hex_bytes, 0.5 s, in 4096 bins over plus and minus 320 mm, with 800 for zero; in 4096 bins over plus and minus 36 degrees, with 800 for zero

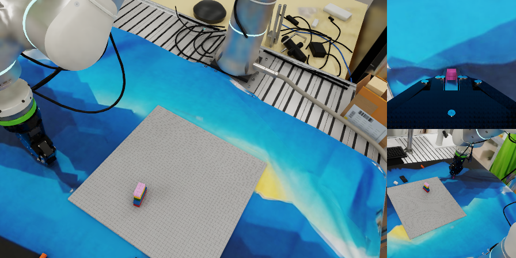R -313 673 381, 0 100 0, -79 0 61, 14. Camera 689, 8 79 60, 99 -10 0

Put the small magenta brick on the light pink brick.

8018007947FC801803F4F
